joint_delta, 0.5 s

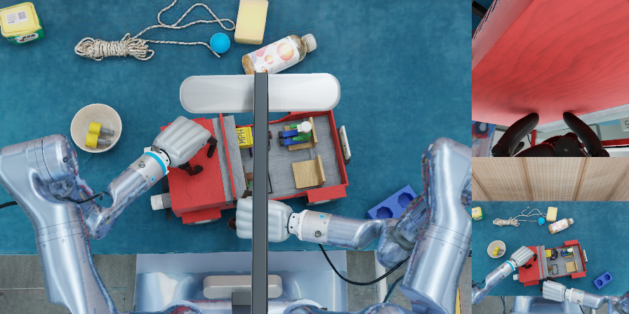R joints 72 -75 -20 -120 -84 59 -63, 225 -20 155, -5 7 -100, -7 100 7, 34, tips -32 98 114, -52 123 135, -53 87 95, -55 85 65, -70 83 53. L joints -82 -76 27 -112 47 71 3, 343 81 142, -37 -53 -76, 82 -57 0, 25, tips 21 100 114, 44 117 137, 38 76 82, 48 75 63, 62 70 51. Camera 49 14 1346, 25 0 -97, 0 -100 0

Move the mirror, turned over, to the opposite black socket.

R565495514509517446561507 L499496508498495488500499t500500499r500500500l500500500
